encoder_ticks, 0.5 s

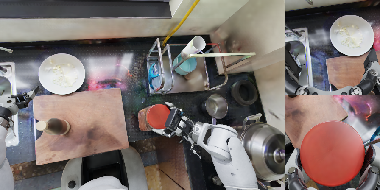R joints -139 -43 132 -135 -30 -41 37, 276 -252 218, 48 66 -58, 80 -60 -3, 111. L joints 89 -85 -93 -128 78 -7 -63, 457 237 221, 82 -13 -56, -15 -99 1, 121. Camera 279 -41 847, 14 -24 -96, -16 -96 22
467,1563,3548,517,1704,1580,2471,111,3066,1083,991,597,2935,1973,1332,121

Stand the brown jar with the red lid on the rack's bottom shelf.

415,1398,3625,511,1672,1663,2464,70,3066,1083,991,597,2935,1973,1332,121
